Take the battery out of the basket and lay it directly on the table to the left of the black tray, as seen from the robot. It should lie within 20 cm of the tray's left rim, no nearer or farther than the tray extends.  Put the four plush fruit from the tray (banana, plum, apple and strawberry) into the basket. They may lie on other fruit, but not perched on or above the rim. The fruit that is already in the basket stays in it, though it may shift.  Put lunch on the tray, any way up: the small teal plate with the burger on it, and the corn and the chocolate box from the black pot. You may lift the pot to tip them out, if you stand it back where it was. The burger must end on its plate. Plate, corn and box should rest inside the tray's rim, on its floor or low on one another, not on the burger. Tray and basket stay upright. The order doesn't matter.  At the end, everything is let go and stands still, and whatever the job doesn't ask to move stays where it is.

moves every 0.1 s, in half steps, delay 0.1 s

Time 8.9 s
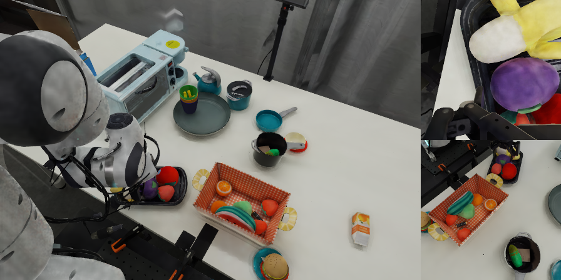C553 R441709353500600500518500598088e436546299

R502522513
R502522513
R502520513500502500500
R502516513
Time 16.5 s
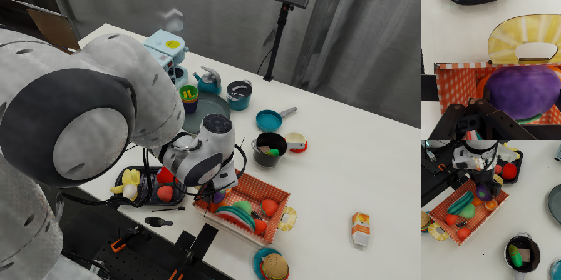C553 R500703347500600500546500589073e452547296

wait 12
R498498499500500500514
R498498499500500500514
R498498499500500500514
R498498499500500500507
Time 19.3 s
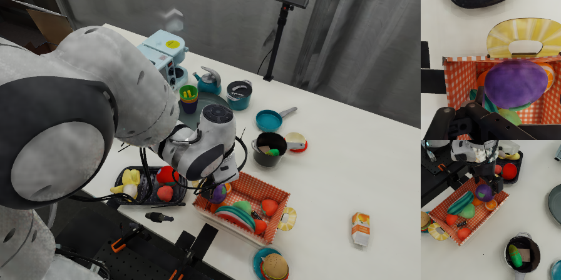C553 R500690348500600500544500590086e448543287

R542416468500460500500
R553462460498450499500
R560494455495444497500
R565510455495442497500
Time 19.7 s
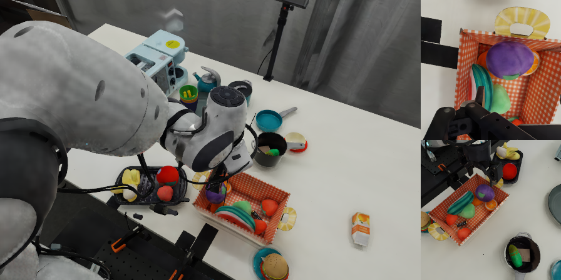C553 R505679345499600503525497597086e444539276

R566512458495440497500
R571512461495440497500
R574512467495442497500
R577512471495442497500
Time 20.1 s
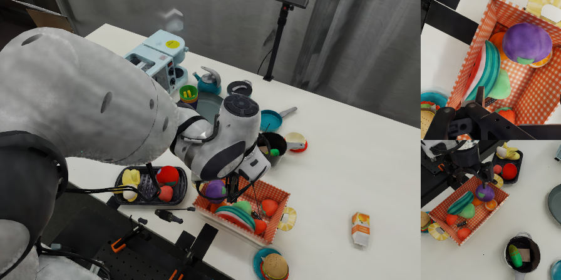C553 R512679338500600502496498600086e446539275

R578514474495442497500
R579514474496442498500
R579514474496444500500
R580514473496444500500
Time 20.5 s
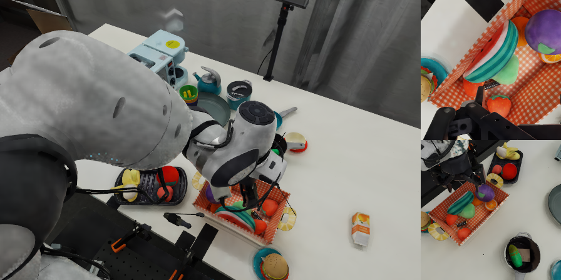C553 R519679334500600502472498596086e447540276

R580514473496444500500
R562514481496458500500
R550526488496470500500
R538536493496480500500
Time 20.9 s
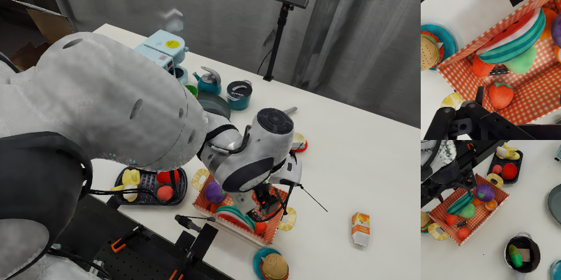C553 R527680330501600502449499586086e450541279

R533542497496486500500
R533544497496488500500
R537540499496490498500
R536536501497492496500
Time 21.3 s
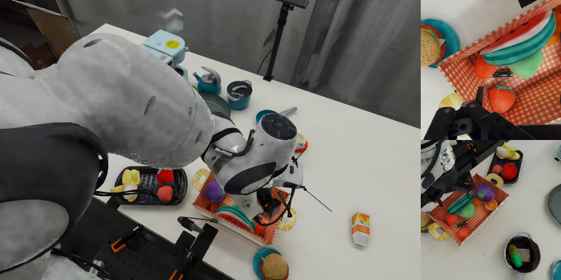C553 R527684329499600501444499583086e452542282

R536534501497492496500
R532528504499492497500
R532526504499494497500
R532526504499494497500
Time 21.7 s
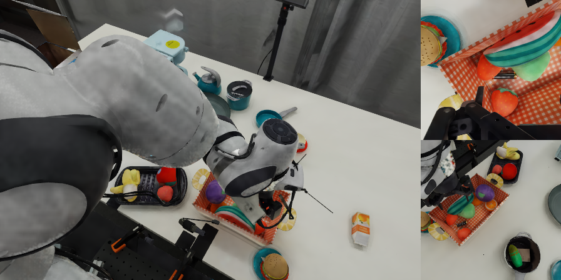C553 R528687329499600500442499581086e454543284

R531522505499494497500
R529520504499496497500
R528516506
R528514506
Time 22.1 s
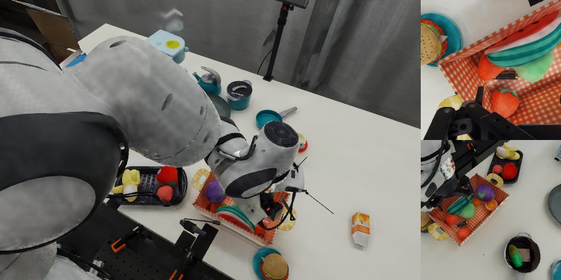C553 R529688328499600500441499581086e455544285

R527512505
R527512505
R522512505
R516510504
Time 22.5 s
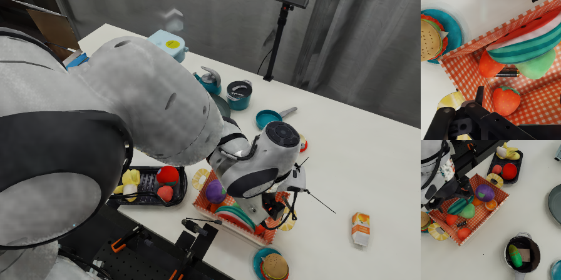C553 R531689329500600500440500580086e456544287

R508508502
R504502502
hold
R497496501
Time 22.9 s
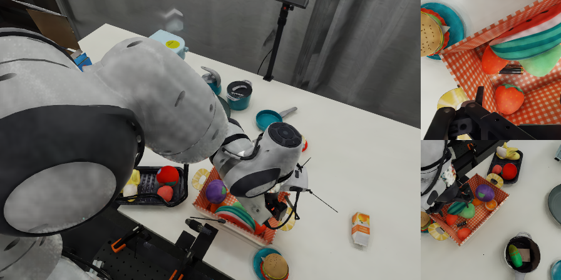C553 R533691329500600499440500580086e457546289

R496494498
R496496498
R496496498
R496496498
R496496500
R496496500
R496496500
R496496500
R494496499
R495498497
R495500497
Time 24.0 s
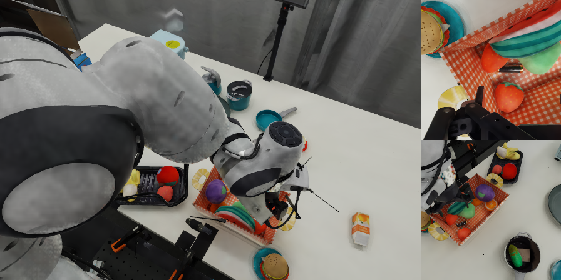C553 R533690330500600500440500580086e457545288

R495500497
R496500498
hold
hold
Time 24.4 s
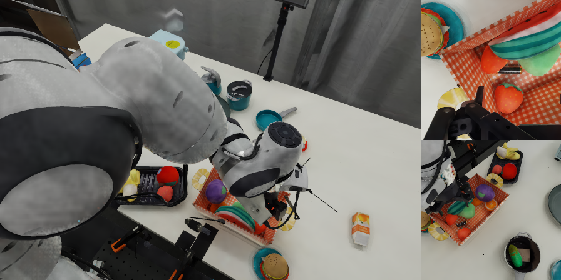C553 R532690329500600500440500580086e457545288

hold
R500500500500462500460
R500500500500426500460
R501500498500396500460
R502500496498384499460
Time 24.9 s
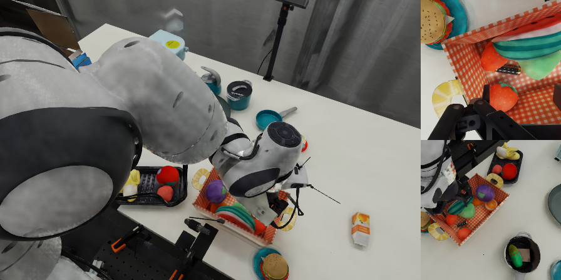C553 R532690330500600500421500561065e457545288

R502500496498378499460
R502500496498376499469
R503500495498374499478
R504498493498372499487
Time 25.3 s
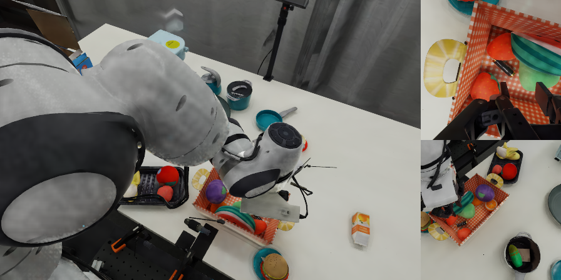C553 R532690330500600501400499504028e458545287

R513504498497396505500
R523510503497420514500
R533516511495438522500
R544524519494448524500
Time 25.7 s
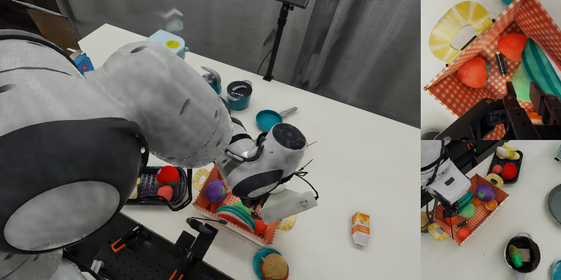C553 R532690329495600500409495458024e460546287

R541552520495460522500
R534578521494470520500
R519600515495482513500
R510606512497490510500
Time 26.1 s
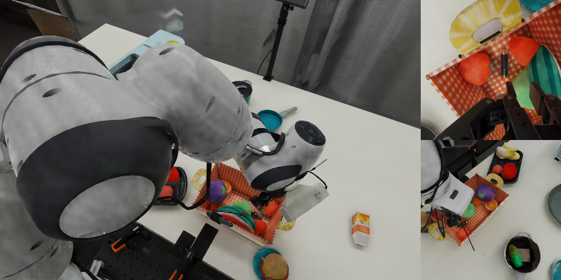C553 R535695330486599496419487443024e466550291

R508588511497494505500
R510574510
R513562509
R515546510
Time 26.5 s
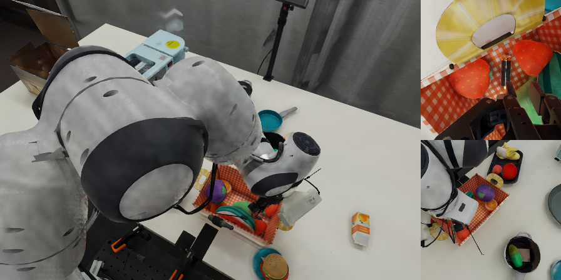C553 R533705330483598494421483441024e471555295

R515544510
R515544510
R513544509
R513538509
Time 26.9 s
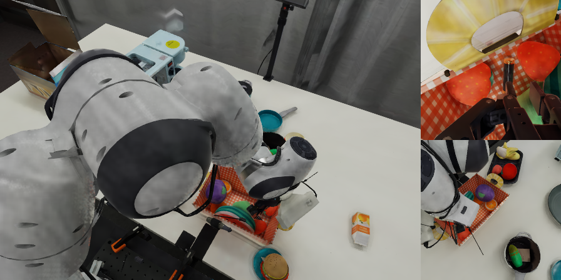C553 R533709330484598494421483441024e473557297

R513538509
R513536509
R513538509
R514538508
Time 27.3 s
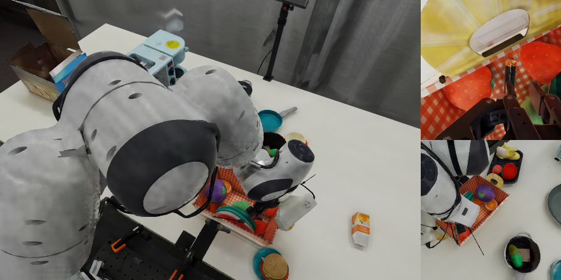C553 R532712330484598494421483441024e475559298

R514538508
R514532508
R513528509
R513524509
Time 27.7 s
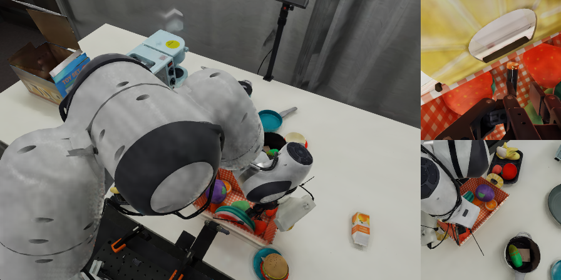C553 R532714330484599494421484441024e476560298

R511524508
R512522507
R511522506
R509516505
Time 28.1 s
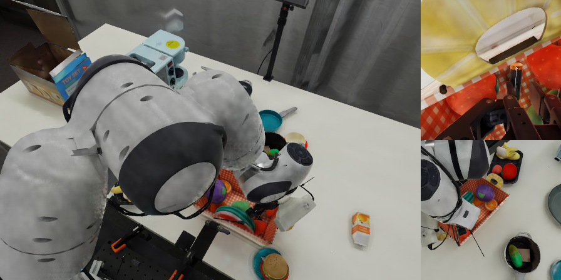C553 R533715331484599495421484441024e476561299

R505508503
R505500503
hold
hold
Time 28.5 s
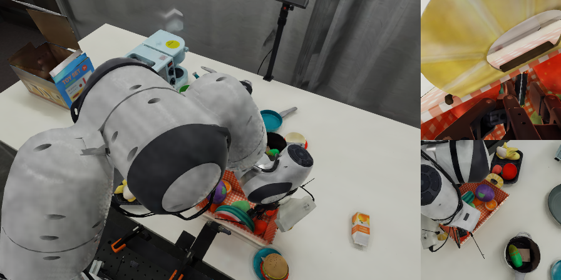C553 R534716331484599495421484441024e477562299

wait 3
R498500499500500500476
R498500499500500500476
R498500499500500500479
R496500498500500500487
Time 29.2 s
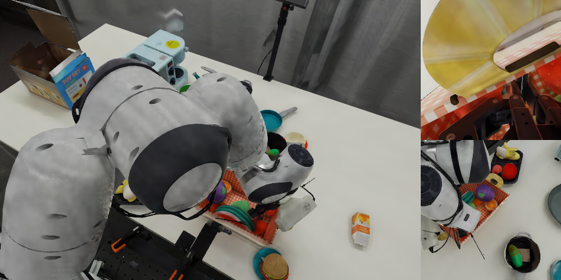C553 R534717331484599495421484441013e477562299

R496498498500500500487
R496498498500500500487
R496498498
R496498498
R496498498
R496498498
R502454501
R507408504501500498490
R501364507504500493490
R492330507505500487490
R486358497502500488490
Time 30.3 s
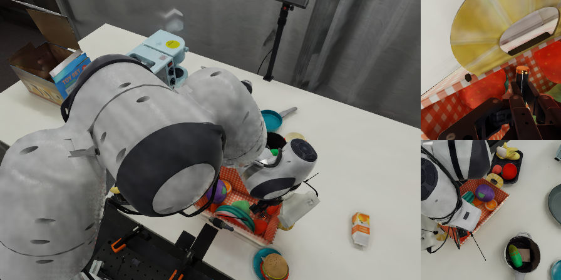C553 R537707334487599498421489440013e473557296

R458362498500502484490
R436370502498502483490
R416396516497504485490
R404418526498504487490
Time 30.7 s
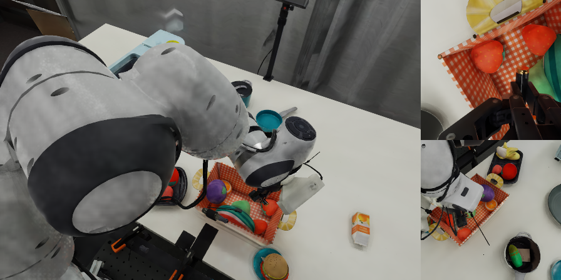C553 R532689338494600500420496440013e462548289

R402440531498506490490
R430462517497504494490
R435476520497504494490
R435484524496506495490
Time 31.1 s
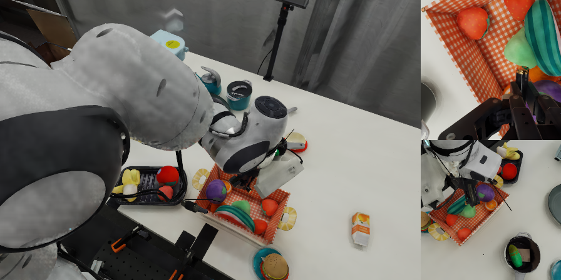C553 R521684343496600501419497441013e454543285

R425488535496506495490
R440486527497506496490
R438486530498504495490
R436484531498506495490
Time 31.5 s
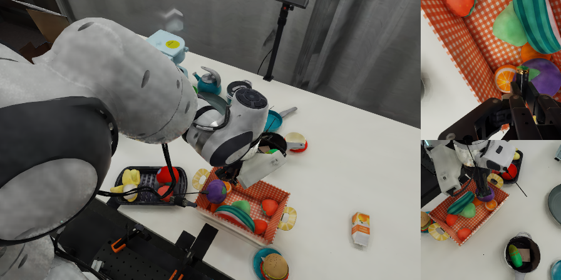C553 R510684350495600500418496442013e451542285

R427486536497506496490
R441486525497504496490
R437486525498504495490
R432486525498506495490
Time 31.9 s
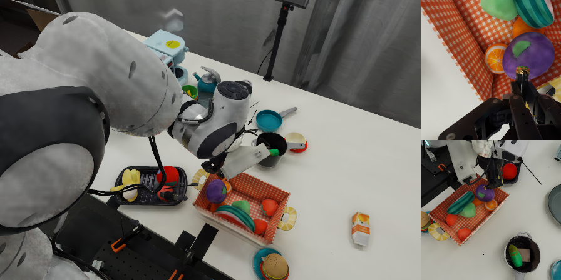C553 R501684356495600500418496443013e448542286

R423488529498508495490
R439486522498506495490
R435488520498504495490
R432488518498506495490
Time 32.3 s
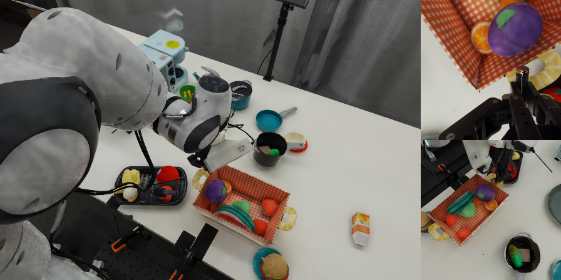C553 R490685361495600500417495445013e446542286

R421490521498506495490
R438488514498506495490
R433490512501504494490
R429490510501506494490
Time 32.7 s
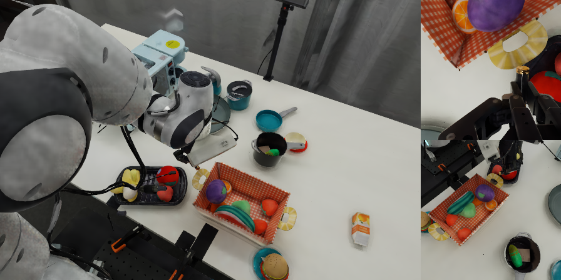C553 R479685365494600499416495446013e443542287

R417492510501506494490
R435490506501506494490
R431490506501506494490
R428490502501506494490
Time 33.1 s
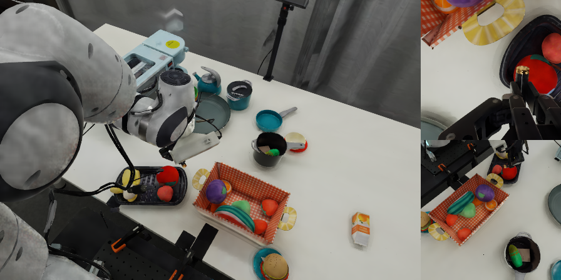C553 R468686367495600500415495448013e441541287

R417492503503506495490
R435492499503504495490
R430492499503504495490
R428492500502506496490
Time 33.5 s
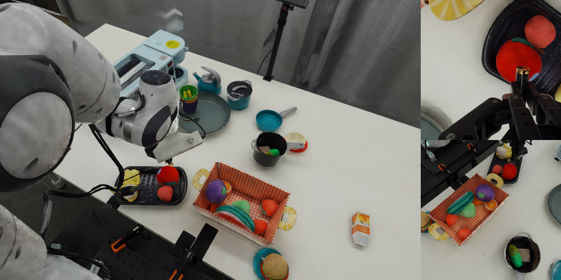C553 R457687369495600501414496448013e438541287

R415494502502508496490
R434492501502506496490
R429492501503506495490
R427494502503506495490
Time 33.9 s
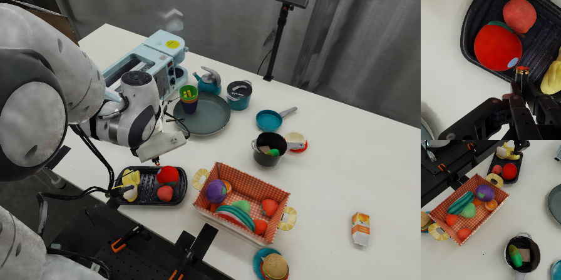C553 R447688370495600501414496450013e436541288

R415496502503506495490
R434494501503506495490
R433496503503504495490
R430498503503506495490
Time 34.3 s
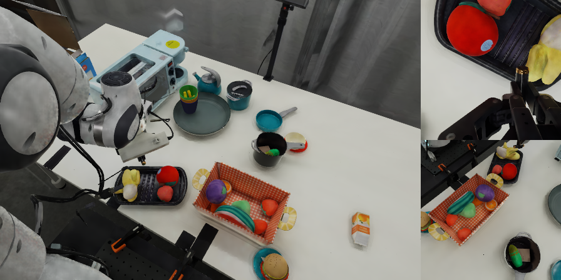C553 R434689371495600502412497452013e434541288

R420502505503506495490
R436502504503504495490
R432506504502504496490
R428510507502504496490
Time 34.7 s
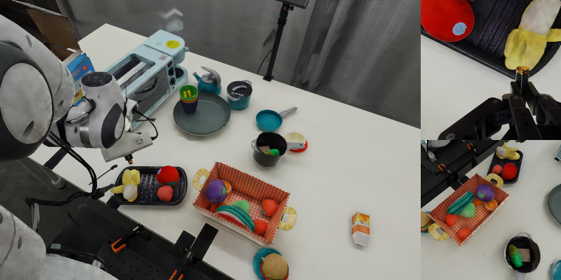C553 R423689372495600503412497453013e432541289

R417512510502506496490
R435510511500504496490
R434520512500504496490
R434532517502504496490
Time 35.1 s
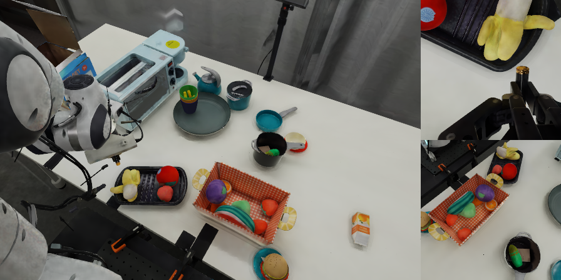C553 R412691372496600504411498454013e430542292

R425542521502506496490
R429564519
R439580517
R457588518
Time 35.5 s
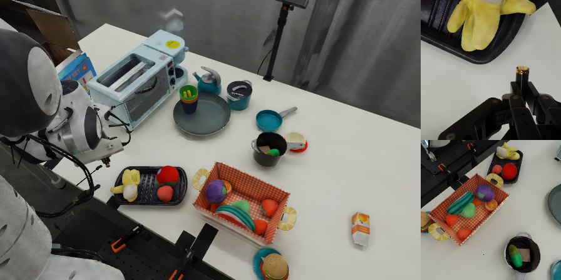C553 R403696372496600505410499455013e429545298

R475574516
R488566518
R495556518
R498548517
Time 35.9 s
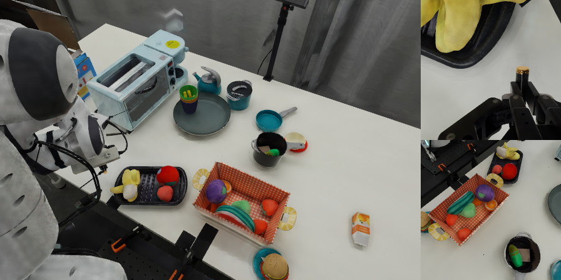C553 R398708373496600504410498456013e428551309

R499542515
R498536512
R500530513
R500526513503500495490
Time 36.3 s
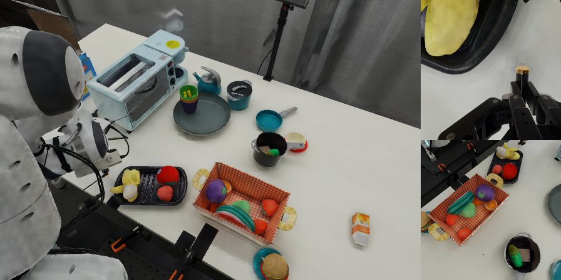C553 R397714373495600504410498456013e427555314

R501522512503500495490
R501518512
R502516510
R503516511
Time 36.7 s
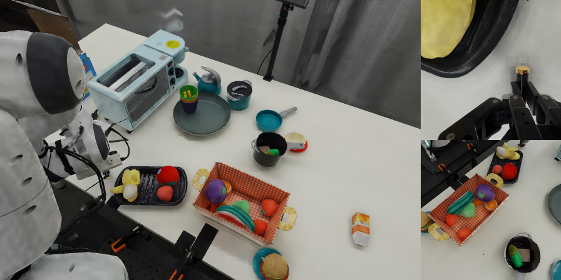C553 R397716373496600504410498456013e425557316

R503512511
R503508511
R503504511
R503502511
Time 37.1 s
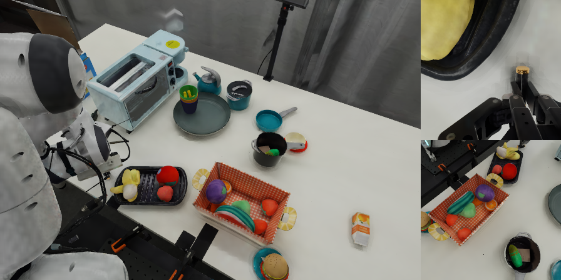C553 R397718373496600504410498456013e425558317

R503500511
R502500508
R502500505
hold
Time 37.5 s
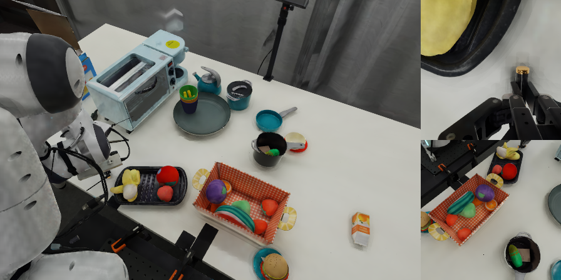C553 R397718374497600505410500456013e424558317

hold
hold
hold
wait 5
R502498496500500500540
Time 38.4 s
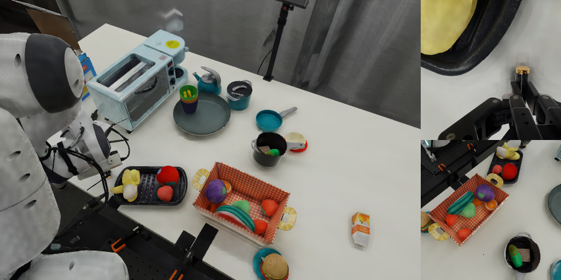C553 R397718375498600505410500457013e424558318

R501496498500500500540
R501462498500500500540
R501428498500500500540
R505386496500502500540
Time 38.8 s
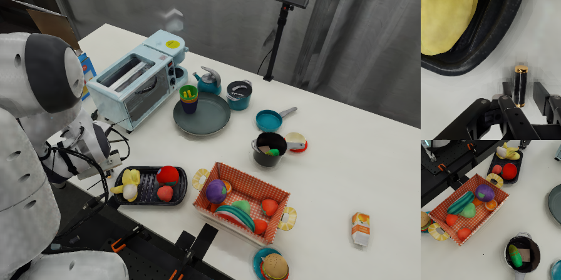C553 R397717375498600505410500457041e425556315

R510354494500502500537
R541354474500508500528
R571366452500512500520
R593410436498516499511
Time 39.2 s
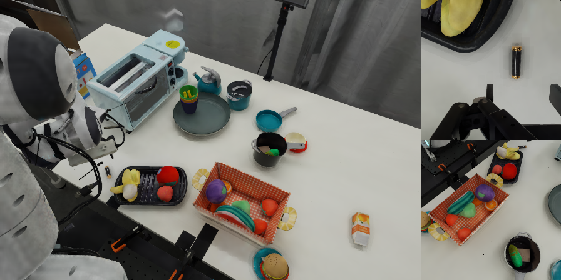C553 R400698377498600505408500460076e428548304

R602448428498518499500
R599474430497518501500
R592488434497518501500
R591492440499518502500
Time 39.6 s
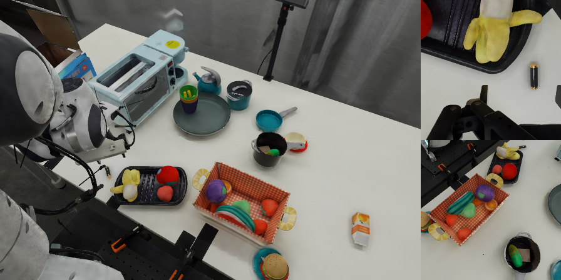C553 R412693370499600504405501469078e430542292

R588492445499518502500
R592492447499520502500
R594492448502520501500
R591492449502520501500
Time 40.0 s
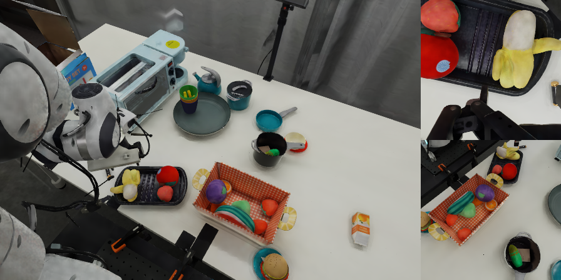C553 R426693364500600501402500478078e432541287

R591490449502520501500
R588490450502518501500
R584490454502518501500
R561492462502512501500
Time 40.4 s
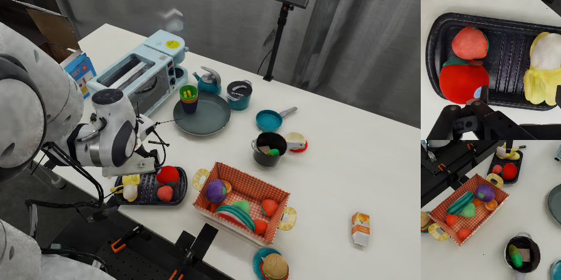C553 R441693357500600500401500490078e433540283

R549492467504512502500
R541492470504510502500
R538492471504508502500
R537492474504508502500
